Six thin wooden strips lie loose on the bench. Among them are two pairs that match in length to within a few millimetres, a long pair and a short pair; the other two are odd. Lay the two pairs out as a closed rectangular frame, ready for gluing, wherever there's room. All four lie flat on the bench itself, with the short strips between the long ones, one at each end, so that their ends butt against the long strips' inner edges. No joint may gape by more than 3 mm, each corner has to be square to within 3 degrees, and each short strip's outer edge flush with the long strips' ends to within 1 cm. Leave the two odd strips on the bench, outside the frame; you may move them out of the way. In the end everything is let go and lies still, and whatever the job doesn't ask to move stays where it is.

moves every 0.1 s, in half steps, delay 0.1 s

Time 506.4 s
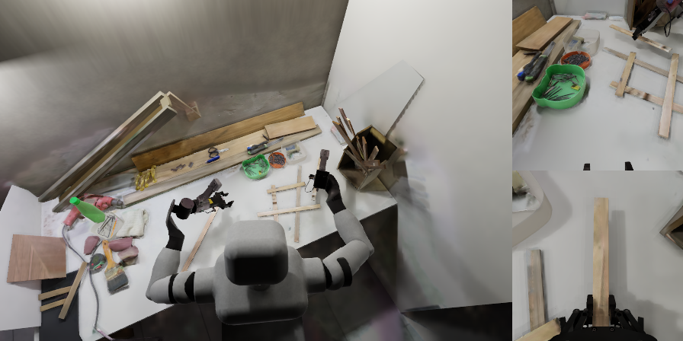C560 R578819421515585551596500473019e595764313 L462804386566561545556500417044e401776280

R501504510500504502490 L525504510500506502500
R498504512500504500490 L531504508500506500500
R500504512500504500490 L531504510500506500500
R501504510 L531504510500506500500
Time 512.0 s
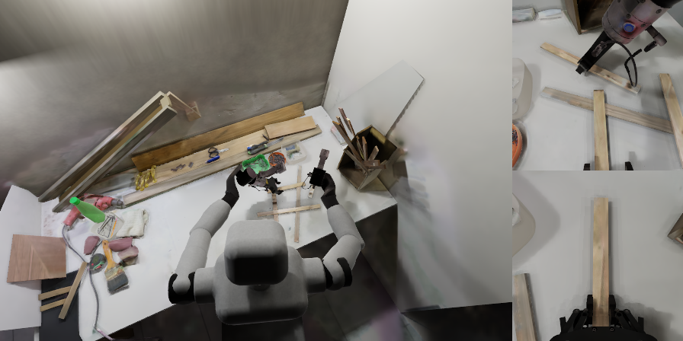C560 R580828428519585549593500463019e588766319 L526818407567573515522500402044e441761329

L508506503
L510506503499500504500e506482513
L510506503e506478515
L505504505501502506500
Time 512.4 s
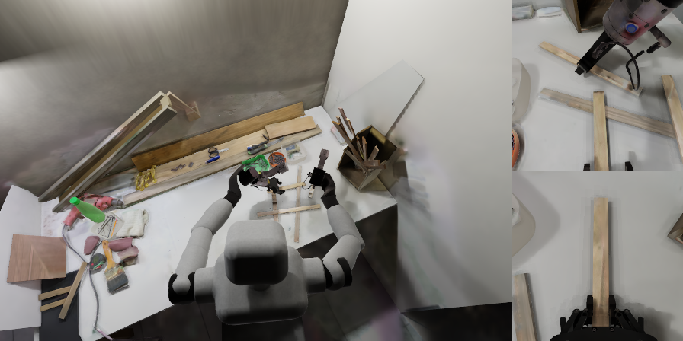C560 R580828428519585549593500463019e588766319 L528819407565574515522500402044e443759331

L508504503499500506500
L510504503499500506500
L506504503
hold
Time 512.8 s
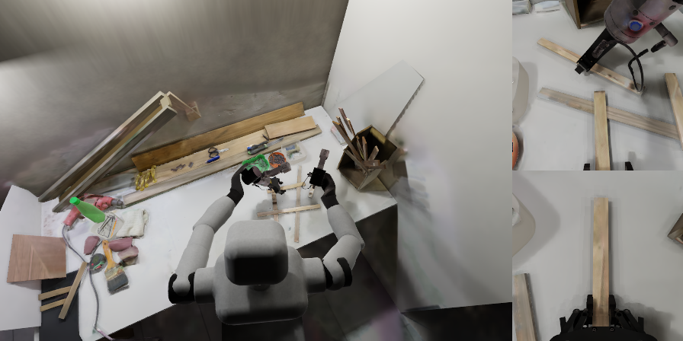C560 R580828428519585549593500463019e588766319 L529820408563576514522500402044e445757332

hold
hold
hold
R500496500500502500514 L497510504
R500492500500502500512 L493520505
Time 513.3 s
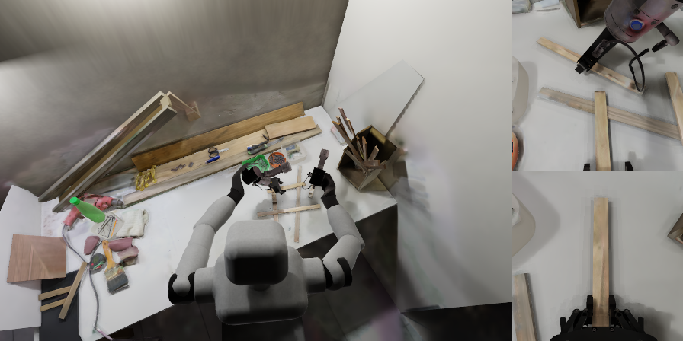C560 R580828428520585549593500462019e588765319 L529820408563576514522500402044e445756332

R500480502500500500514 L493522503
R497470504500498500507 L496516501
R503460508 L500512500
R505456511 L498512500
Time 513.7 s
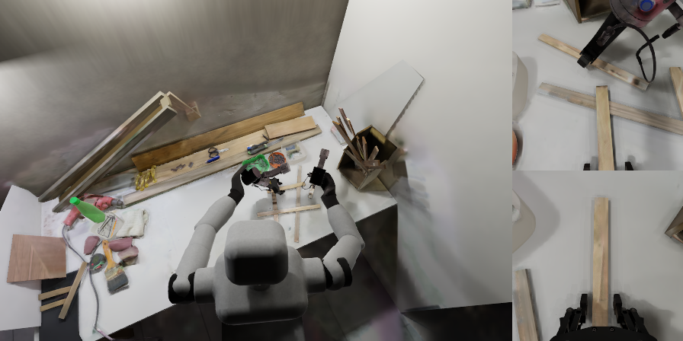C560 R579825426520586547593499463034e588765319 L528824409563577514522500402044e447756332

R508456513504502501510 L500510500
R512458516504502501510 L500508500
R514458516504500501507 L500504498e495492505
R514456516 L500504500e493492507
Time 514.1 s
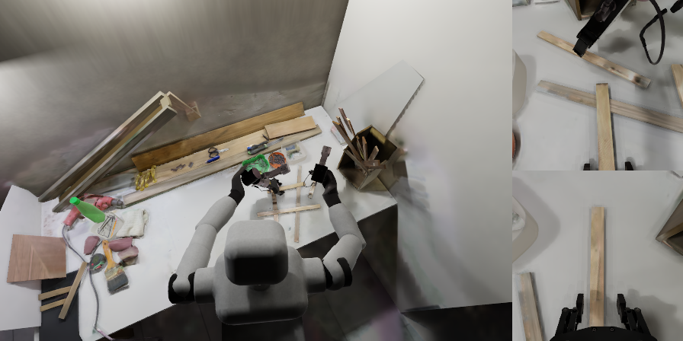C560 R581820427520586547593500462043e589764320 L529825408563576514522500402044e447756332

R514456514 L493506503
R514456516 L495504503
R514456516 L498502502
R510466514
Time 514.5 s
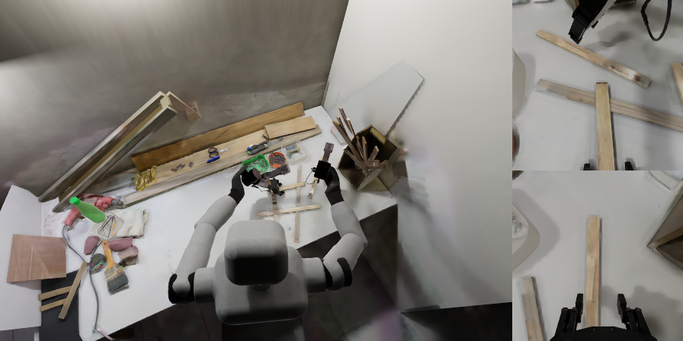C560 R583815428519586547593500463044e590763321 L528826409563577514522500402044e447755333

R512468514 L500502498500498500484
R516468514 L500502498500498500484
R524462518 L498506498498500500489
R524464516 L496506499e499492506
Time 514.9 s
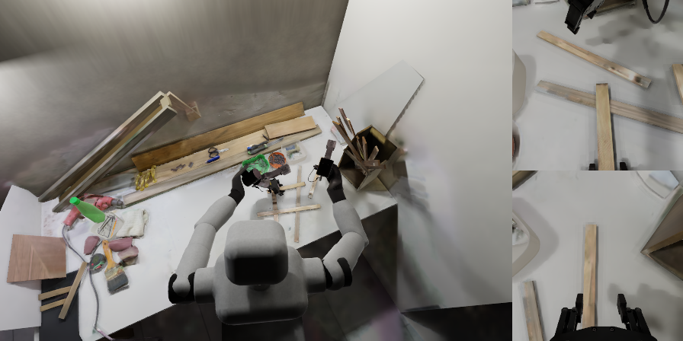C560 R585811429519586548593500463044e591761321 L529826409562577515522501403030e447755333

R516472514
R508480511 L495502503502500502480
R503486508 L495502503500500500480
R501488508e514486504 L498494500500500500486
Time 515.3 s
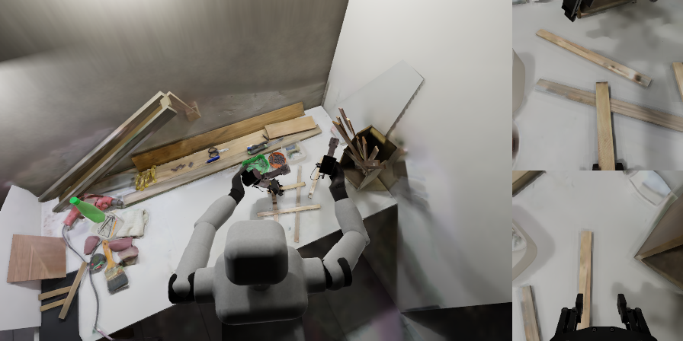C560 R587808430519586548593500463044e592760322 L528826409563577514522500402019e446754334

R503488508e514484504 L500486500500500500490
R507486507 L496482499500500500490
R501492504 L492484497500500500490
R498496502 L492484497
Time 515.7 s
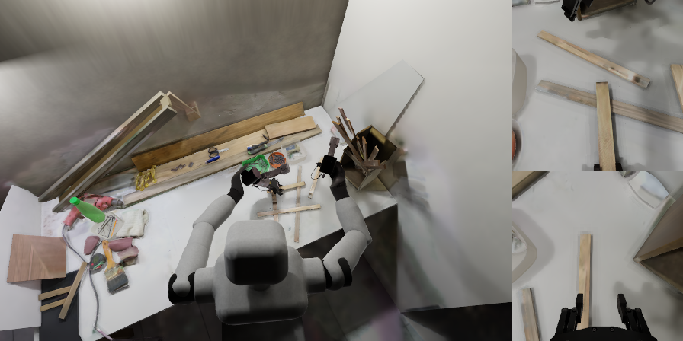C560 R588807431520585548593500462044e593758323 L528824408562577515522501402019e445754334

R498496502 L495488495
L495490495
L495490495e479492505
Re510488501 L496494497e483490506
